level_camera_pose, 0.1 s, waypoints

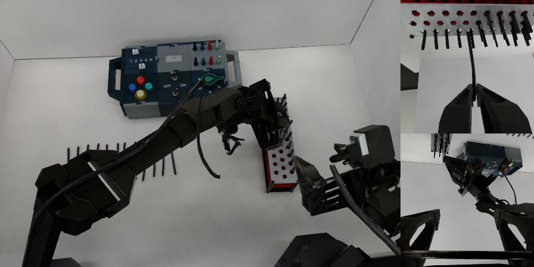R 188 545 218, -30 57 77, -95 -6 -32, 71. L 184 716 372, 66 74 14, -10 -10 99, 3. Camera 931, -2 90 43, 100 2 0
R547636304470557577405494468071 L546679343566574514490490599003

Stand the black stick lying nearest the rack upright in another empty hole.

R547636304470557577406494468071 L546682342566574514491489599000
